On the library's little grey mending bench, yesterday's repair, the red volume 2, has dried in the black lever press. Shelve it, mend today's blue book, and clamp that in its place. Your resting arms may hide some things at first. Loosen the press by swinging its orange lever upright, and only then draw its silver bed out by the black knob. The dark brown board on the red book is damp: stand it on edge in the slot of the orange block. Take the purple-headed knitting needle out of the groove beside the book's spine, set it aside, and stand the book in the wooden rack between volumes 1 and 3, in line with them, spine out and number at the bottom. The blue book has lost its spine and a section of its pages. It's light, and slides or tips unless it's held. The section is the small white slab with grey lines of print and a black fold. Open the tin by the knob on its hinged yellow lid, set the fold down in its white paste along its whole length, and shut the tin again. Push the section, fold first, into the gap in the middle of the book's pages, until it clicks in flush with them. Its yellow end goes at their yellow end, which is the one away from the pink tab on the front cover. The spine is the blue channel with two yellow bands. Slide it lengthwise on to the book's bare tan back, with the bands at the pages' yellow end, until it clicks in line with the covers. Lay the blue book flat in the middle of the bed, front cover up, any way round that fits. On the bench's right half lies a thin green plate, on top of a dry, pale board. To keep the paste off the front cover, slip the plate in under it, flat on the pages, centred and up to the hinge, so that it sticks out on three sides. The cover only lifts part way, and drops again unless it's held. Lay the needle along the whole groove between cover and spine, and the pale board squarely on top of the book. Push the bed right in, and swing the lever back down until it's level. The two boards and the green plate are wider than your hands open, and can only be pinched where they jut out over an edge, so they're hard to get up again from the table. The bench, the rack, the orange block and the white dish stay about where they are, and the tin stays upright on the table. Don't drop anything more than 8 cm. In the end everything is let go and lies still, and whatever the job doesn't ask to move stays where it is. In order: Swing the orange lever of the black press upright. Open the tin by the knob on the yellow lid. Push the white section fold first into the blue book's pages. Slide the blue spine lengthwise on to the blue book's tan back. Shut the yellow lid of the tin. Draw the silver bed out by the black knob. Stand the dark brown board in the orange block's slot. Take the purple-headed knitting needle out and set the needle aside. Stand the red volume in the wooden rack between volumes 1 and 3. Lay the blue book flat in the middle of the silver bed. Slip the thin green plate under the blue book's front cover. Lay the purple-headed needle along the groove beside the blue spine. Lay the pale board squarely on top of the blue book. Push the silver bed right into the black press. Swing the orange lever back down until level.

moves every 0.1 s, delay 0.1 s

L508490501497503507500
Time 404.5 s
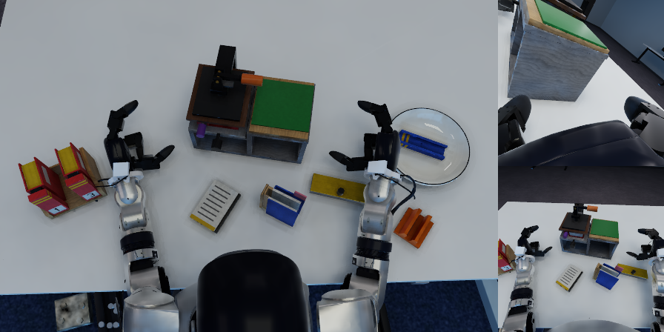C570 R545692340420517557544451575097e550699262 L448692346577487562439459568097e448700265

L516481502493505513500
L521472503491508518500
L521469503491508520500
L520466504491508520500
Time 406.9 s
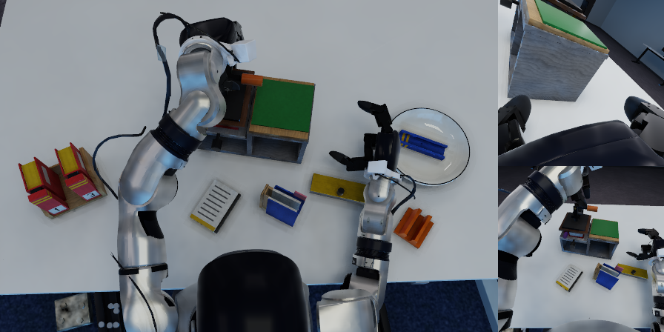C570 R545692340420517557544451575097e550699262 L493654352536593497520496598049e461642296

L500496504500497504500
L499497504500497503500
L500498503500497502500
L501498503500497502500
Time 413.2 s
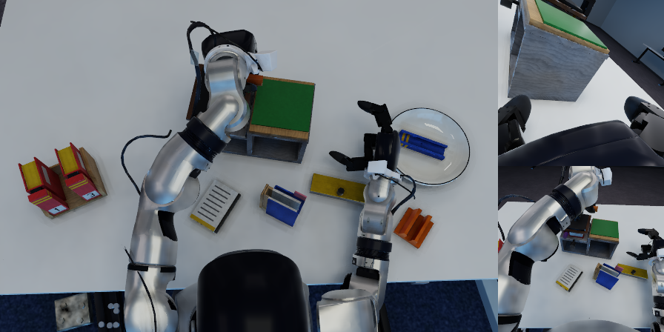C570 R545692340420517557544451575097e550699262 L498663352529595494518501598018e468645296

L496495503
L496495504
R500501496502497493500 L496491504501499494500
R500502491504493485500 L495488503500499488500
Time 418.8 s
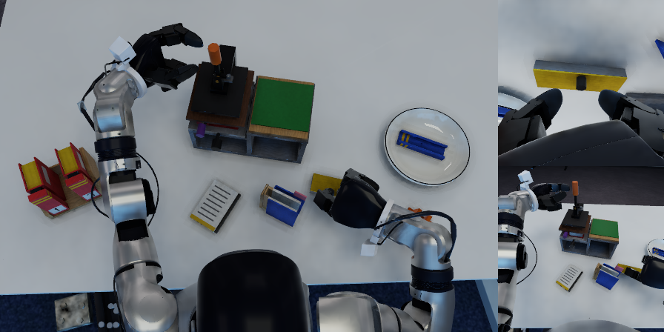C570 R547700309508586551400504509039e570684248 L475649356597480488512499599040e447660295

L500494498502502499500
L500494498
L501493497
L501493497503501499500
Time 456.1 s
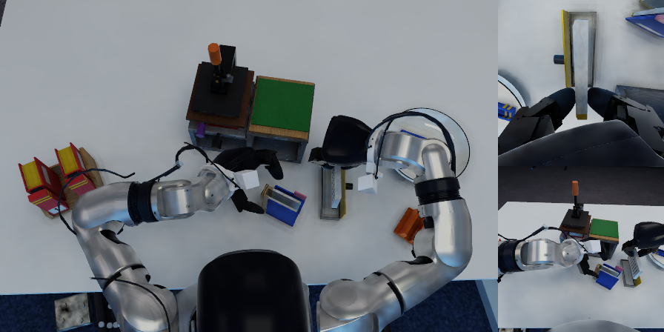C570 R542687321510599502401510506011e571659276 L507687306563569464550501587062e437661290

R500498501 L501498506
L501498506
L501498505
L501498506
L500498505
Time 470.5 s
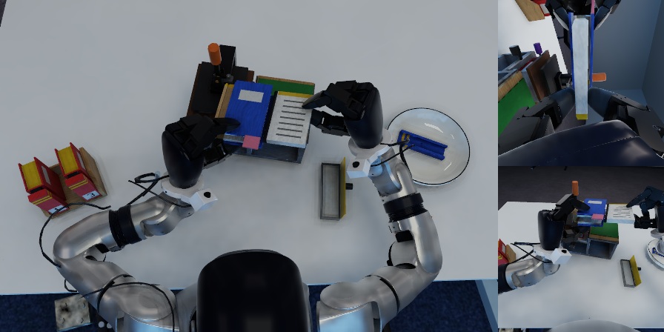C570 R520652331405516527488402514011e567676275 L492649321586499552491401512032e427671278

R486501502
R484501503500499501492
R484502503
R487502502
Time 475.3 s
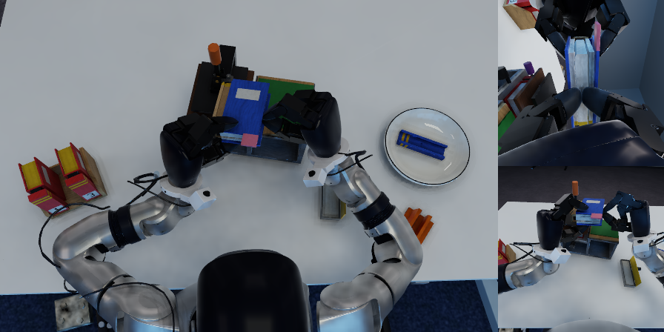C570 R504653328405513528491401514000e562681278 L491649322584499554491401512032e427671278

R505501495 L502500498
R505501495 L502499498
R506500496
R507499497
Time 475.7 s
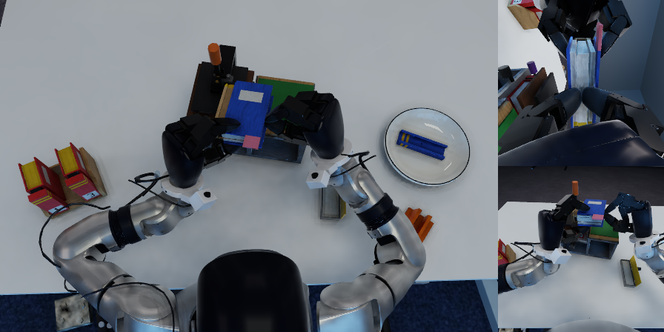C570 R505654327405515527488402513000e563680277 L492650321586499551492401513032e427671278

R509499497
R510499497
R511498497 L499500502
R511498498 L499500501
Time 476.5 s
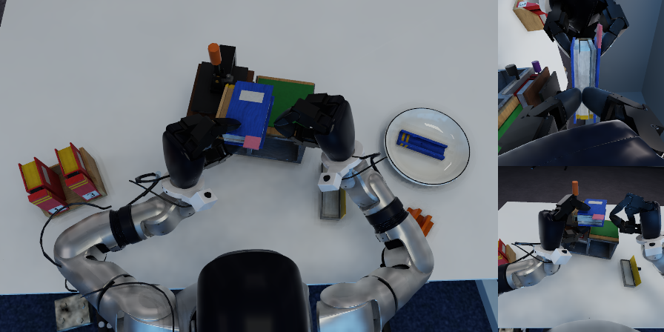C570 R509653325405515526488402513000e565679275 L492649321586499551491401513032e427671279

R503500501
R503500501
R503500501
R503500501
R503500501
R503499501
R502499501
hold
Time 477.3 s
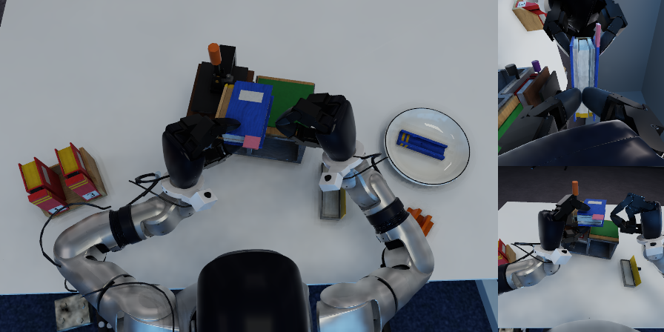C570 R510653326405515526488402514000e565679274 L492649321586499552491401512032e427671278

hold
hold
R512506501496506496500
R523511503492511492500
R527513503489514489500
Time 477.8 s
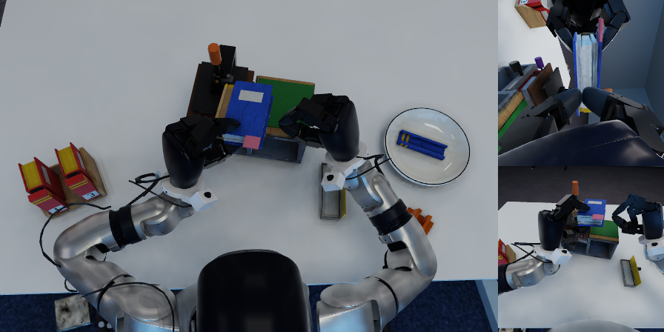C570 R512655326407519530486403518000e567678273 L492649321586499552491401512032e427671278

R524511504489514489500
R523512504489514490500
R523513505489514490500
R522513505489515489514
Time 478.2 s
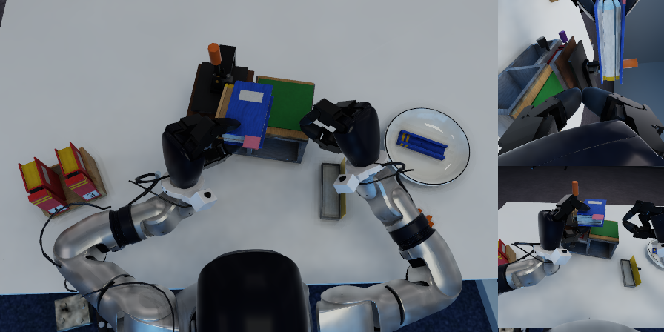C570 R522660328417537541476409534000e573673265 L492649321586499552491401512032e427671278

R522512506489515489506
R522513506489515489506
R523514506488516489507
R523514506488516489510
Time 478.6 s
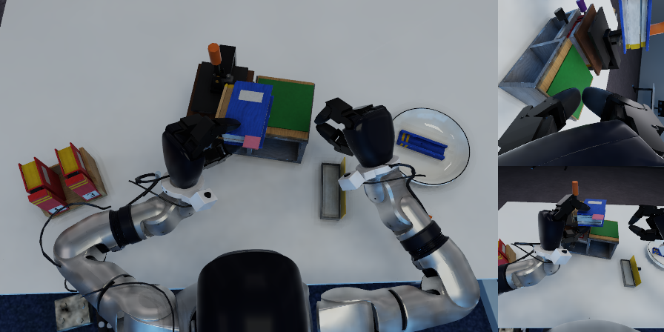C570 R530665329432554549471419551001e575668261 L492649321586499552491401512032e427671278

R523514506488516489510
R524515507489516489514
R524516507489516488512
R524518506488516488515
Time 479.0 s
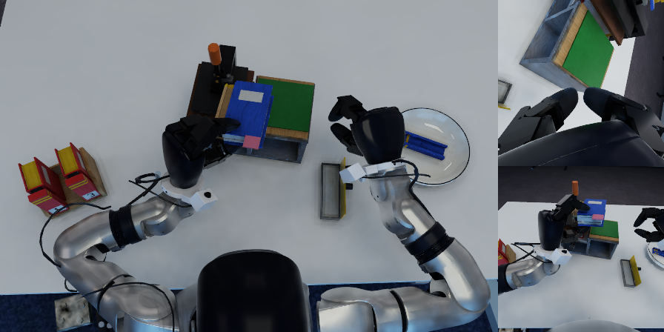C570 R537669331449569551472431567007e576663261 L492649321586499552491401512032e427671278

R525517506488516487513
R526517506488517486516
R527517506488517486514
R527518506488517486516
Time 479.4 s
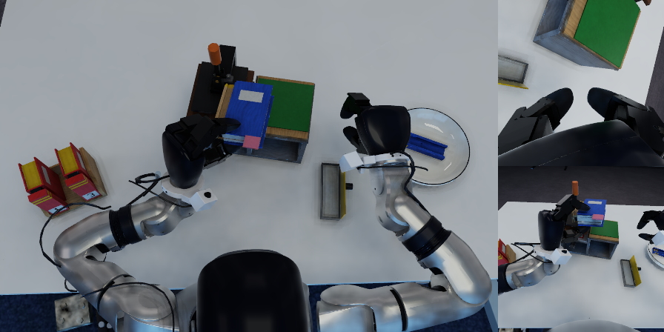C570 R544674333468582547477445580017e576661263 L492649321586499552491401512032e427671278

R527519506488517487514
R528519506488518487516
R529519506488518486514
R529518506488518486516
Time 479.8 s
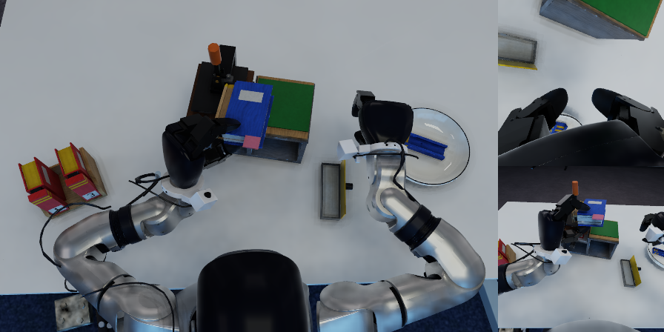C570 R551679335487592538485461591028e574661269 L492649321586499552491401512032e427671278

R530518506488518486514
R530518506488518486517
R530517506489517485514
R530517505489517485513
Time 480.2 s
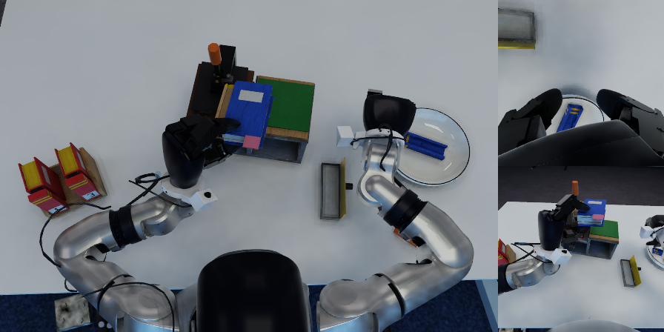C570 R558686338507597523498477597039e571660275 L492649321586499552491401512032e427671278

R530516505489517485510
R531516505489517485508
R532515505489517485506
R532515505489517485506
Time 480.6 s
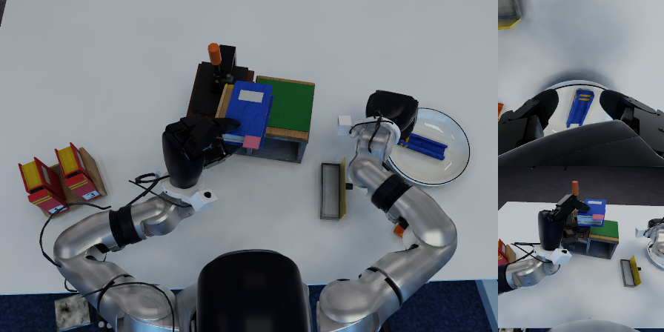C570 R566692340524597505514491599045e566661282 L492649321586499552491401512032e427671278

R530513505490515485505
R524508503493511488505
R522504502495509489505
R518503502496507491505
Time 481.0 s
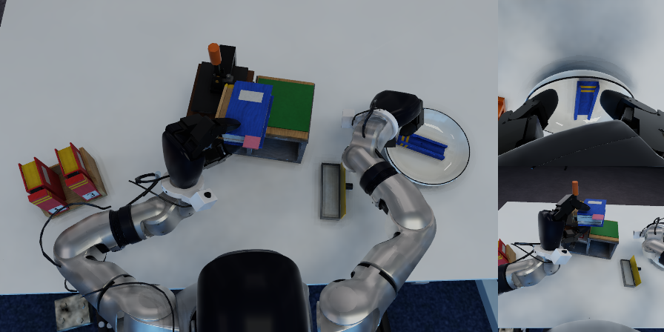C570 R573698341535593489529501596045e560664288 L492649321586499552491401512032e427671278

R516502503497506491505
R514500503497505492505
R512498503498503493500
R511498502499502494500
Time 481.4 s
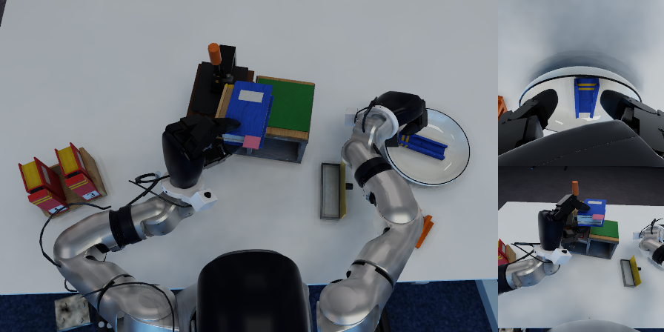C570 R576701342538590481536504593046e556666290 L492649321586499552491401512032e427671278

R510499502500501494500
R509501501499501494500
R508502501499502495500
R507499500499501495500
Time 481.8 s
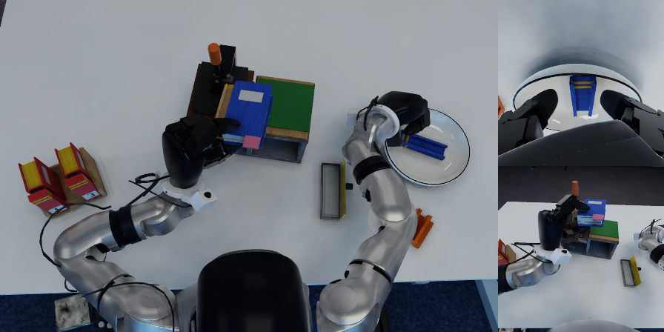C570 R578703342541589479537505593046e555667291 L492649321586499552491401512032e427671278

R506497500500501496500
R505496500500500496500
R504496501500500496500
R503497501500500496500
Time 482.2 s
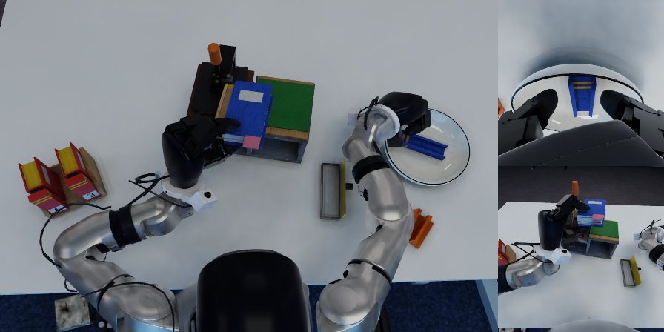C570 R579703342541589478539505592046e554667291 L492649321586499552491401512032e427671278

R503496501500500496500
R503496501500499496500
R504496501500499496500
R503496501500499497500
R503496501501499497500
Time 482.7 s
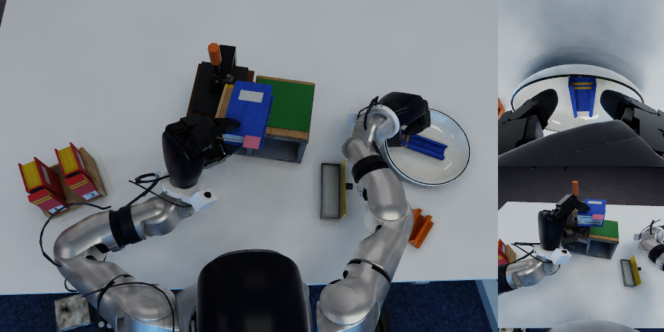C570 R579703342541589478539505592046e553668292 L492649321586499552491401512032e427671278

R503496501501500496500
R504495501501500496500
R504495501501500496500
R504495501500500496500
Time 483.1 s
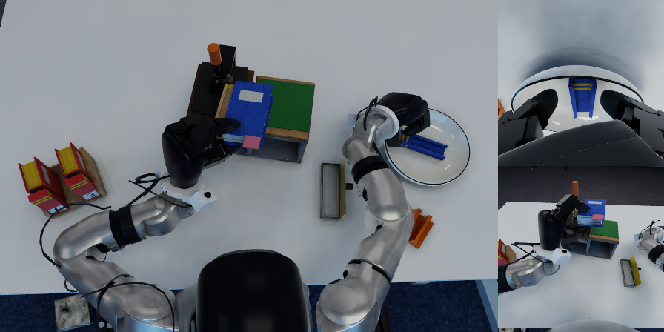C570 R579704342541589478538505592046e553668291 L492649321586499552491401512032e427671278

R504495501500500496500
R504495501500500497500
R503495501501499497500
R503495501501499497500
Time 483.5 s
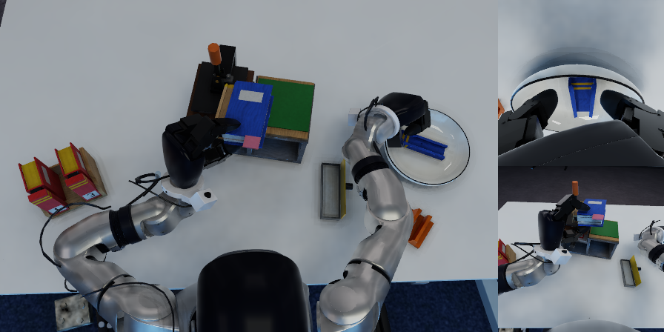C570 R579704342541588478539505592046e553668291 L492649321586499552491401512032e427671278

R503495501501500497500
R503495502501500496500
R503495501501500496500
R503495501501500496500
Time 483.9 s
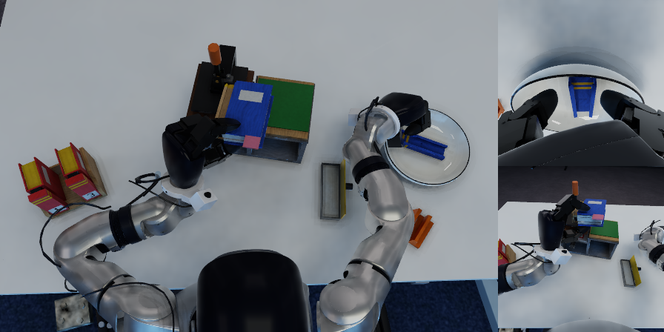C570 R579704342541589478538505592046e554668291 L492649321586499552491401512032e427671278

R503495502500500496500
R504495501500500496500
R504495501500500496500
R503494502501499496500
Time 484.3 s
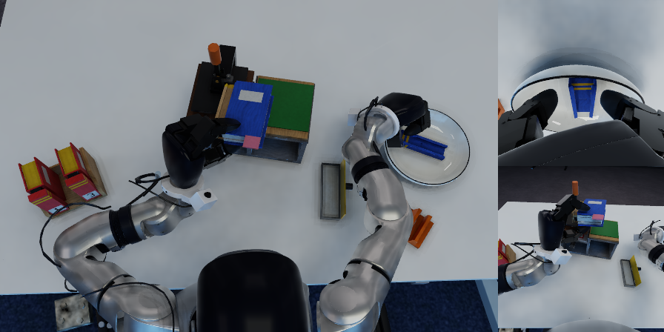C570 R579704342541589478539505592046e553668291 L492649321586499552491401512032e427671278

R503494502501499497500
R503494502501499497500
R507499500501499496505
R509503499501499495505
R510505499500499495505
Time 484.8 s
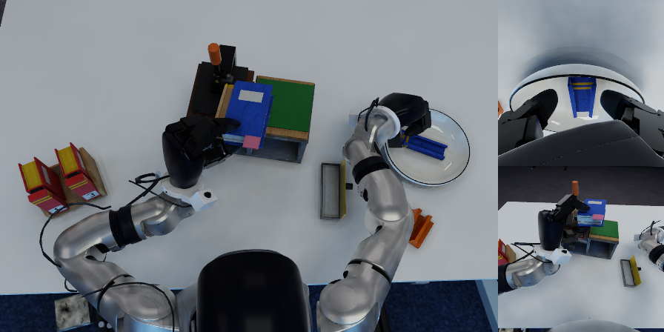C570 R580704342541588478538505592046e554668291 L492649321586499552491401512032e427671278

R510503500501500495505
R509503500501500496506
R508503500501500496506
R508502500500500496505
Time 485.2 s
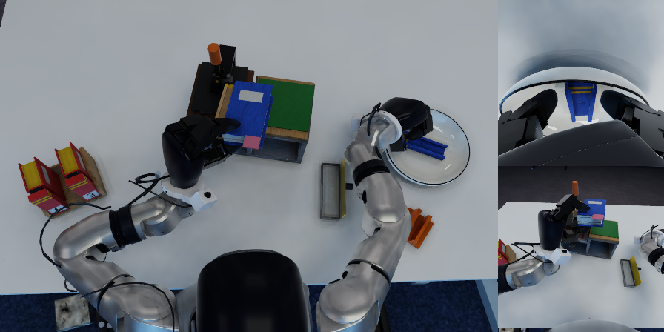C570 R582707341543588479538504592047e553670291 L492649321586499552491401512032e427671278

R507501500500499496505
R507501499500499496505
R505500500500499496505
R504498500500500497505
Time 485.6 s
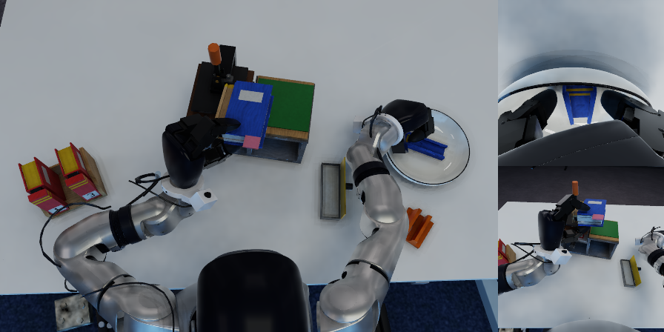C570 R583709341544588480538503592047e553671291 L492649321586499552491401512032e427671278

R503498500499500497505
R502497500499499497505
R503497500499499497505
R502497500499499497505
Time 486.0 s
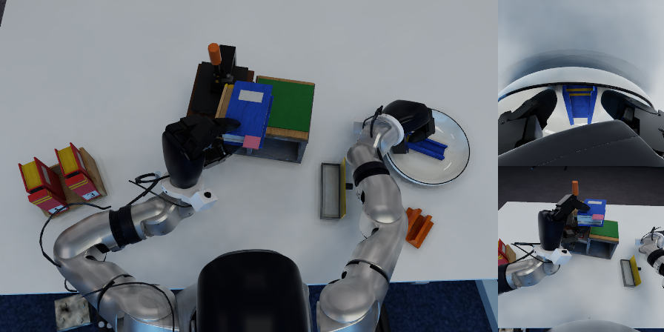C570 R584709341544588479539503592048e553671291 L492649321586499552491401512032e427671278

R503497501500499496500
R503497501500499496500
R503497501500499496500
R502497501500499497500
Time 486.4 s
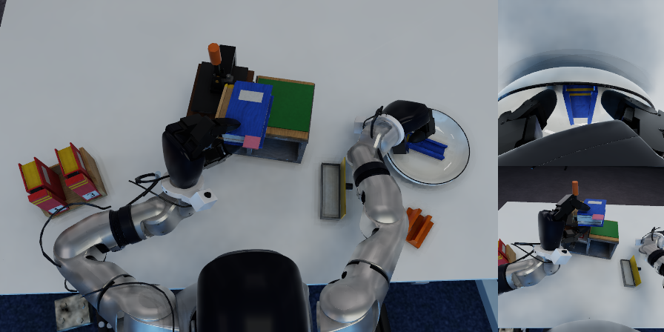C570 R584709341544588479538503592048e553671291 L492649321586499552491401512032e427671278

R502497501499499497500
R502497500499499497500
R502497500499499497500
R501497501499499497460
R502497500500500497460
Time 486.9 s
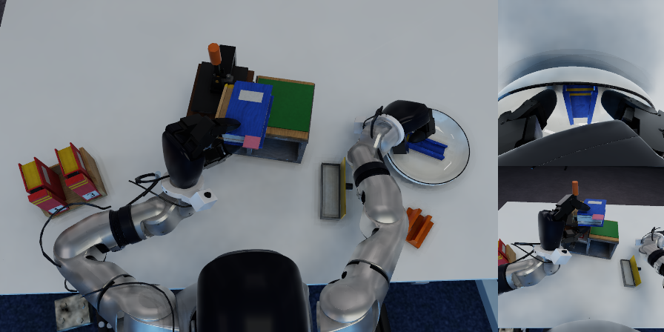C570 R584709341544587479538503592045e553671291 L492649321586499552491401512032e427671278

R502497501500500497461
R502497501500499497471
R503497500500499497471
R502497501500499497471
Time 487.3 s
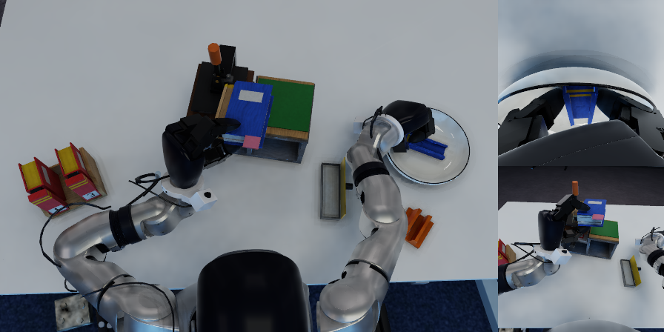C570 R584709341544587479538503592032e552672291 L492649321586499552491401512032e427671278

R502497500
R502497500
R502497501
R503497500
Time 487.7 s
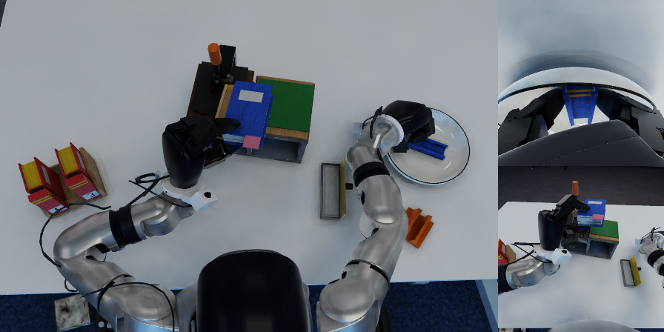C570 R584709341544587480538502592032e553672291 L492649321586499552491401512032e427671278

R502497501
R502497501
R502497501
R502497501
R502497501
R500496500499499499490 L498501497507501505490
R498495499499499501490 L497503495512502511490
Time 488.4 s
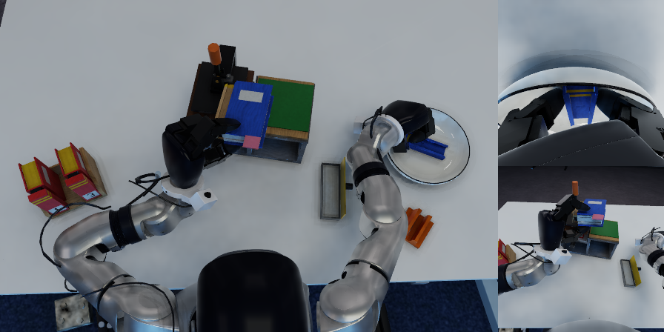C570 R584709341544587479539502592032e553671291 L492649321586499552492401512032e427671278

R498489500 L497504493515503516490
R499483501 L498505492515503517490
R500477502 L497505492515503517490
R501474502500499496490 L497506492515503517490
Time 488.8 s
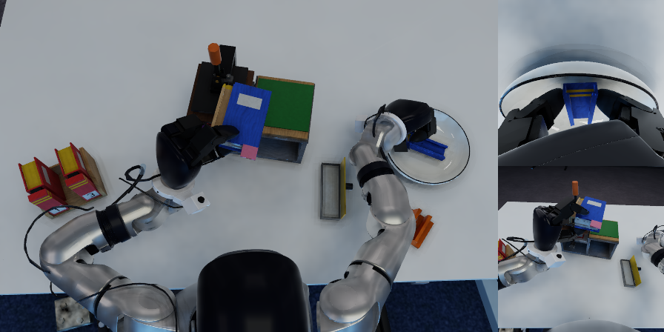C570 R583707340541589478538505592032e556669290 L491650319587506550510401494032e424666276

R495472500500497504490 L496506493515503517490
R489471497500495512490 L496506493515503516490
R483475496500492518490 L496506494515503516490
R477480497500491522490 L496506494515503516490
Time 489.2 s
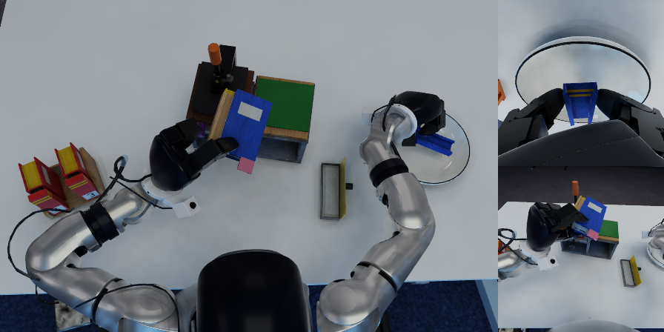C570 R582697339534591479536508593032e561663287 L490651315587515548529408475032e421662273

R477482497500491523490 L495505494515502516490
R478481498501492523490 L495505494515502516490
R480481497501492523490 L495505495515502516490
R480481497501492522490 L495505495515502516490
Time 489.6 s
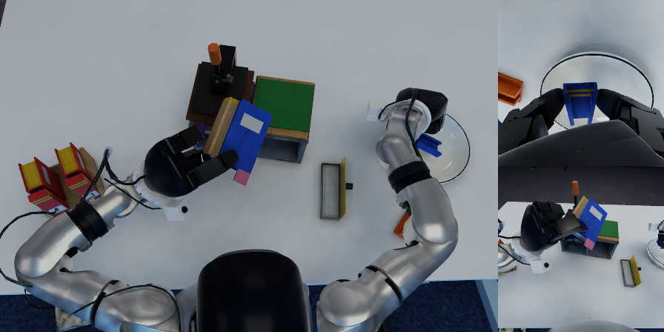C570 R576691337510597479524519595032e566657282 L489653312585524547546422457032e420657271

R481481497501492522490 L494505496515501516490
R480481497501492523490 L494504496515501515490
R481481496501492523490 L494503497515501515490
R482481496501492523490 L494502497515501515490
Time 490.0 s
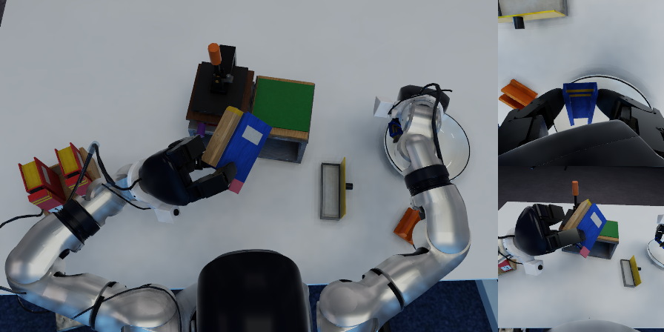C570 R570686334486596476509525596032e569654279 L488655309581533549559443443032e419653269

R483481496501493523490 L494502496515501515490
R484482495500493523490 L494503496515502515490
R484482495500493523490 L495503495514502515490
R485482494501493523490 L495503495514502515490
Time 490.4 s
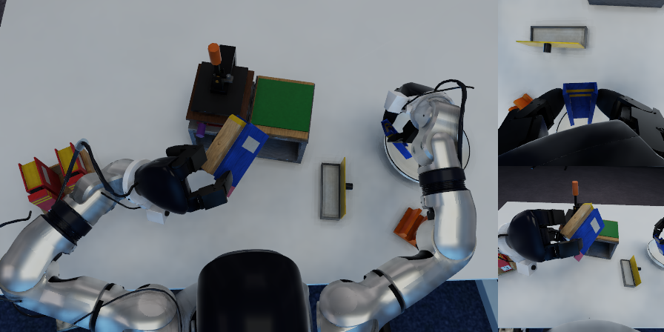C570 R565680332463589473494527596032e569653278 L486657307575539554566468432032e419650267

R485483494501494523490 L495503495515501515490
R484483494500494523490 L495503495515502515490
R484483494500494523490 L495503495515502515490
R483484494500493523490 L495503495514501515490
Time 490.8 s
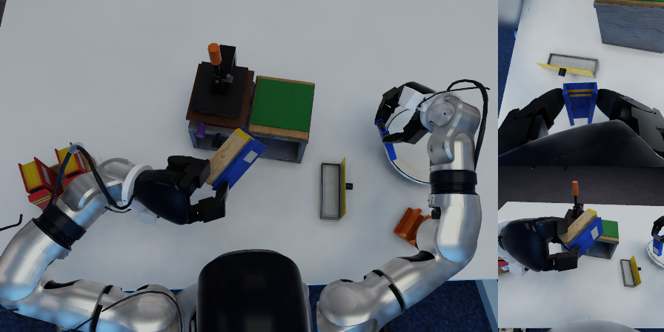C570 R560675330443576468481526595032e570653278 L485658304569544558567495426032e419647265

R483484494500493523490 L495503494514501515490
R483484494500493523490 L495503495515501515490
R484483494501493524490 L495503495515501515490
R484483494501493524490 L495503495515501515490
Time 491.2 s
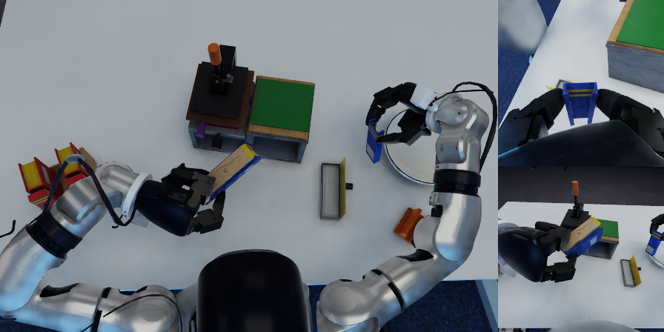C570 R555671328428557461467521592032e569655278 L483659301562546564562522425032e419644262

R483483494501493524490 L495503496513501514490
R483483494500493523490 L495503497512501512490
R483483493500493524490 L496503499509500509490
R484482493500493524490 L497502499507499507490
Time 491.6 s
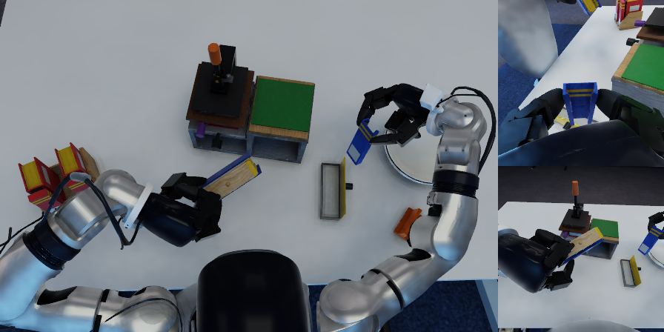C570 R550666325418535455456512589032e569657279 L482661298556545570553545428032e419642260

R483482493500492524490 L498501501503499503490
R482481493501492523490 L498500503
R482482492501492523490 L499499504
R482482492501492524490 L499499503498498498490
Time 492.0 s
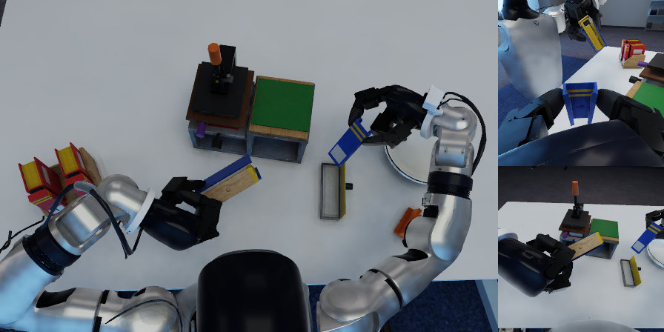C570 R545662323415511448448501585032e569660279 L481661298554545572549553430032e419641259

R482481493501492524490 L499499503498498498490
R482480492501493524490 L500498503498498498490
R482480492501493524490 L500498503498498497490
R482480491501492524490 L500498503498498497490
